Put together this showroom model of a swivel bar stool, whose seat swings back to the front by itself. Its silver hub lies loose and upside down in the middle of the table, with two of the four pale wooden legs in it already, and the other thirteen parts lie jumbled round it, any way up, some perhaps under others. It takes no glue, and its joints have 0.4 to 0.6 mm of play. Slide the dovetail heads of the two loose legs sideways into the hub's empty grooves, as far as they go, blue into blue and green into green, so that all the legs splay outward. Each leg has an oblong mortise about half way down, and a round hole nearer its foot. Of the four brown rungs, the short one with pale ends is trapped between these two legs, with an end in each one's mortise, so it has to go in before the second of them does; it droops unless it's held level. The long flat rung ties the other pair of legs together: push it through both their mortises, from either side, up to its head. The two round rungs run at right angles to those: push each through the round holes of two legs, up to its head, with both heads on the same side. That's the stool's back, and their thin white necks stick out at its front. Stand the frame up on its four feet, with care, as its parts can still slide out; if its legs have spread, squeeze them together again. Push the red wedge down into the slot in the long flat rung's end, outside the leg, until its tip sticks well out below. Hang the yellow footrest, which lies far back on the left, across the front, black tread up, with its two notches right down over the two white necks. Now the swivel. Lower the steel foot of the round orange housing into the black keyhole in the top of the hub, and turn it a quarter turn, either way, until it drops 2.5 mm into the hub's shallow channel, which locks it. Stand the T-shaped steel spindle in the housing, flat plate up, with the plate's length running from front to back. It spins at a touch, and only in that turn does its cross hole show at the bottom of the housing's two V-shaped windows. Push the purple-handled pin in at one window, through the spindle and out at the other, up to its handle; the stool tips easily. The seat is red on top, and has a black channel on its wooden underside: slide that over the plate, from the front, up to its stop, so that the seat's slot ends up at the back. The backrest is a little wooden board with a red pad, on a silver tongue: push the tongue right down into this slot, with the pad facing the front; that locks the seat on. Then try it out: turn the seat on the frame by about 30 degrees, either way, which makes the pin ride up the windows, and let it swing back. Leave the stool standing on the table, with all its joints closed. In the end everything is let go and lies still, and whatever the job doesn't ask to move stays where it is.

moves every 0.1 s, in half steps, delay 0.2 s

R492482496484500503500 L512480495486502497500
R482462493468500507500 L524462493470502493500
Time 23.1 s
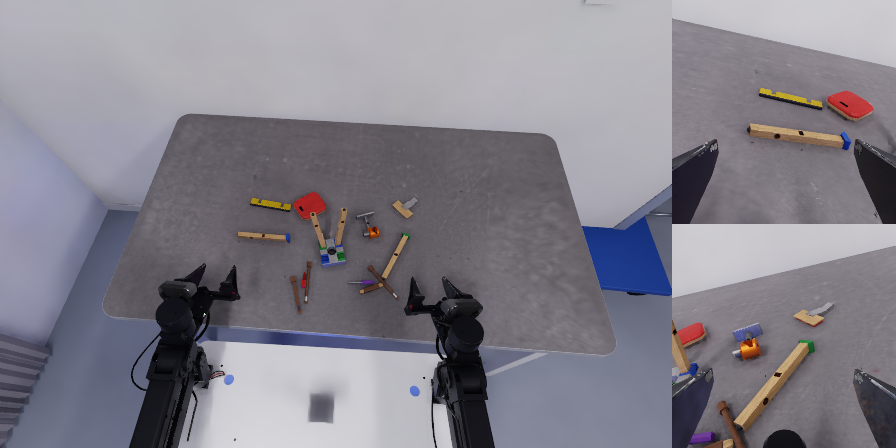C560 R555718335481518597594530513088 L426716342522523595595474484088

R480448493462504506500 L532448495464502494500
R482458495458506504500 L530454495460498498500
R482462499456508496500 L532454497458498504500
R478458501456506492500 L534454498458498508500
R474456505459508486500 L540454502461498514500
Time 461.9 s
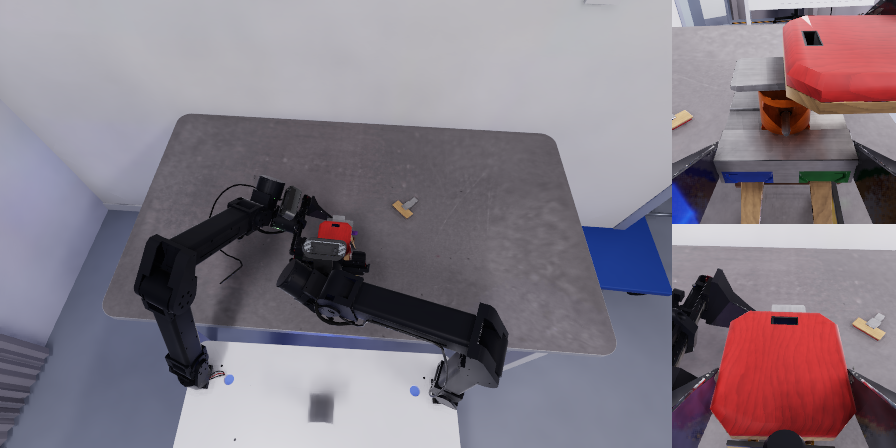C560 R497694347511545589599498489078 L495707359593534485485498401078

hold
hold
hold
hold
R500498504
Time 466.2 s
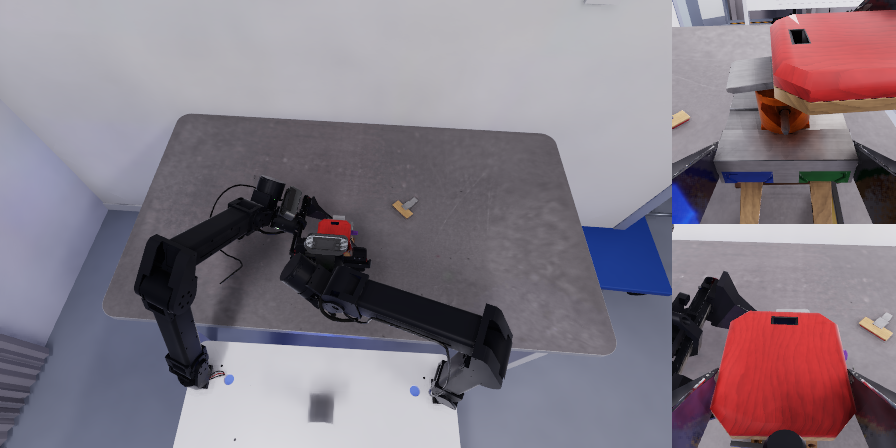C560 R497693348507548588600499492078 L495707359593534485485497401078

L498500504
L498500504
hold
hold
hold
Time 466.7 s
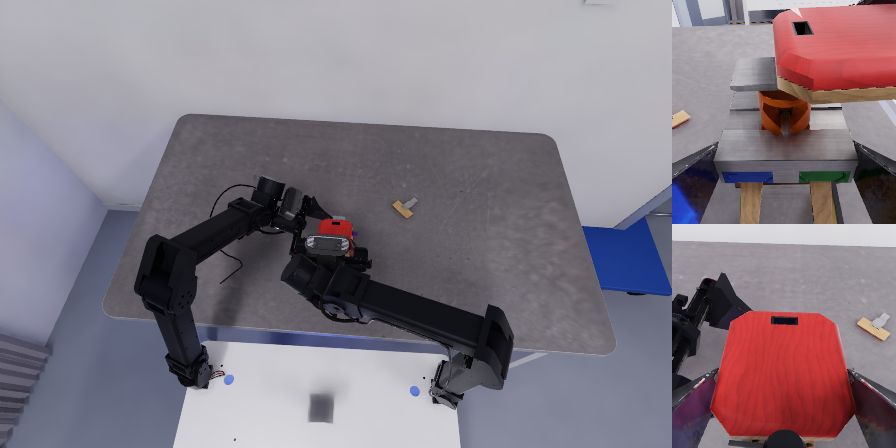C560 R498692348507547588600499492078 L495707359593534485485497401078

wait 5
R496498496502500500490
R494494492504500500490
R491494488506498500490
R498500490504504498490
R502508492502510498490
R504508496500510498490
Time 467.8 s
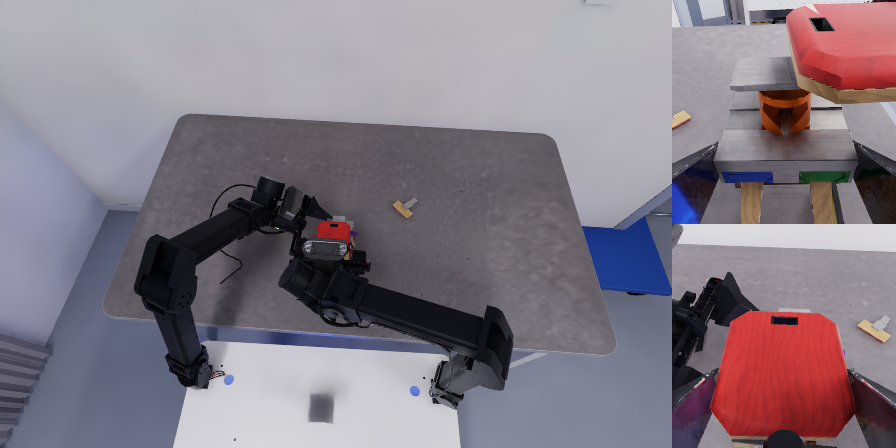C560 R496692346507545589600499493078 L495707359593534485485497401078

R504504498500506500490
hold
hold
hold
hold
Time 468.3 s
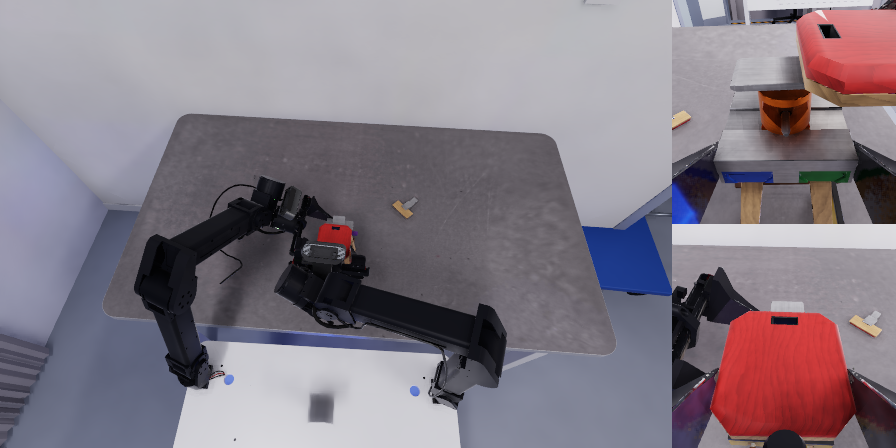C560 R497693345511545589599498488078 L495707359593534485485497401078

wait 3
R500500506
R501502512
R501502512
R500502508
R500504502
R500504502
R500506502
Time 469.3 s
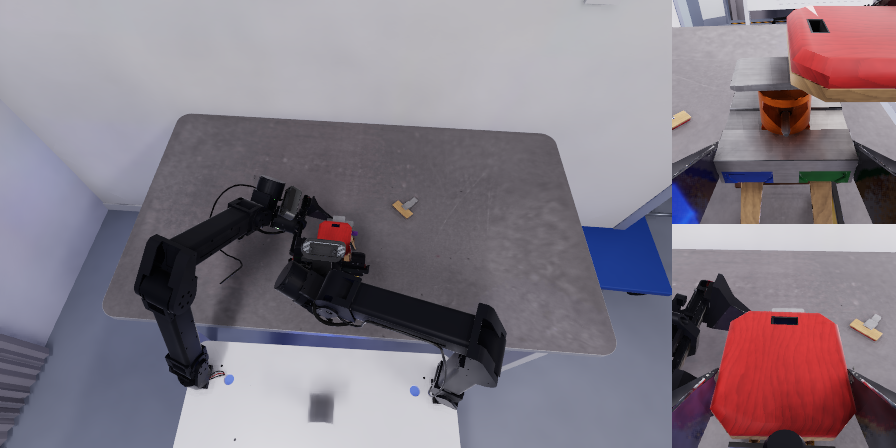C560 R497692346512544589599498488078 L495707359593534485485497401078

R500506500
R498504500
hold
hold
hold
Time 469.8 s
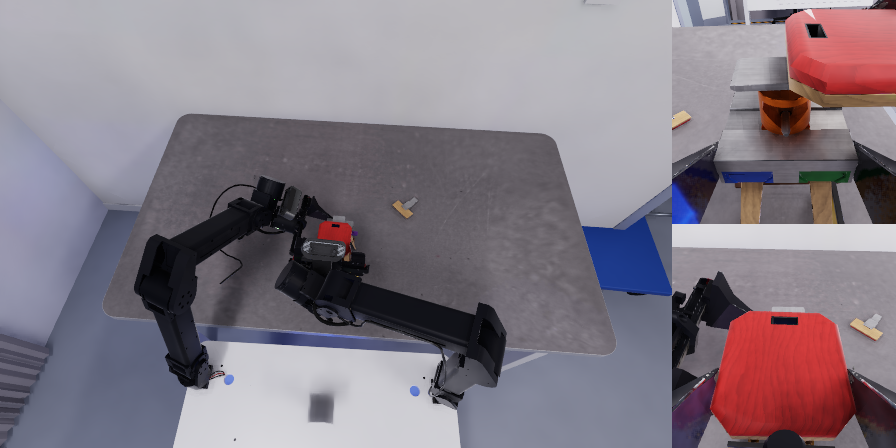C560 R497693347512544589599498488078 L495707359593534485485497401078

hold
R500502502
R500504502
R500504502
hold
hold
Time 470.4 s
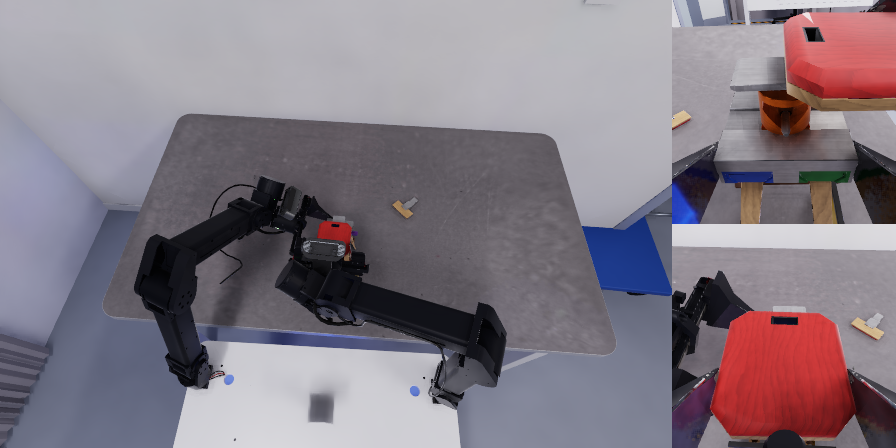C560 R497693347511545589599498488078 L495707359593534485485497401078

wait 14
R502498506
R502496510
R500498508
R496500504
R496502504
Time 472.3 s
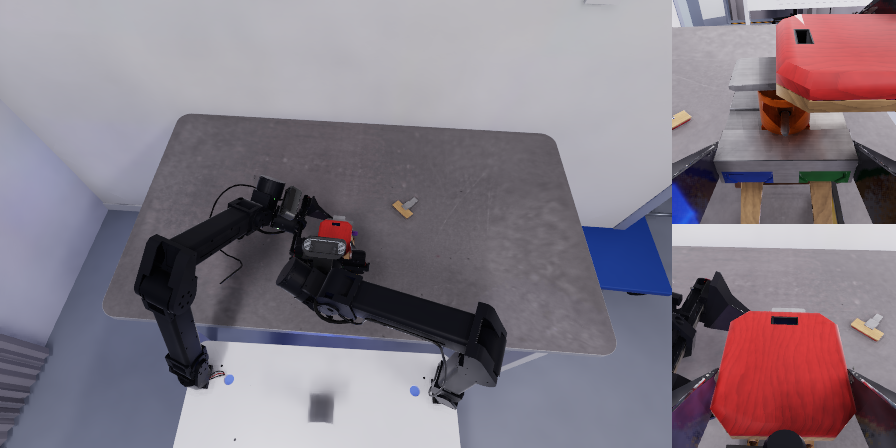C560 R497694348511545589599498488078 L495707359593534485485498401078

R498504504
R502502504
R506502504
R506498504
R508494502
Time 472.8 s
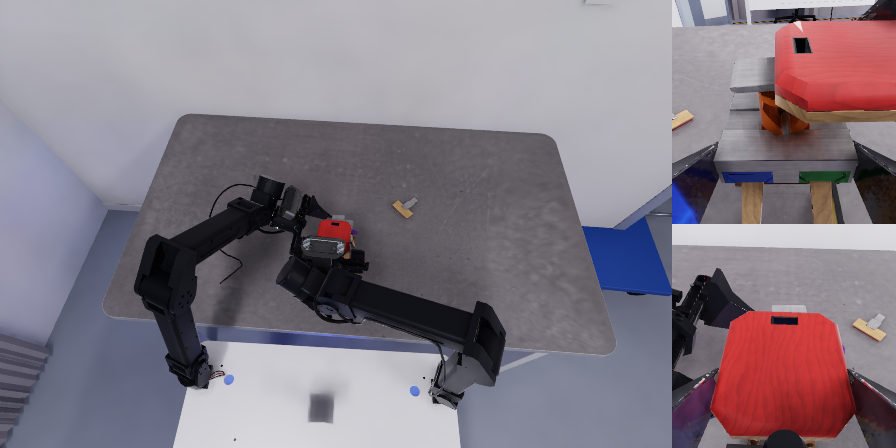C560 R497694349511545589599498489078 L495707360593534486486498401078

R506492504
R504490504
R502492506
R498494506
R498498504
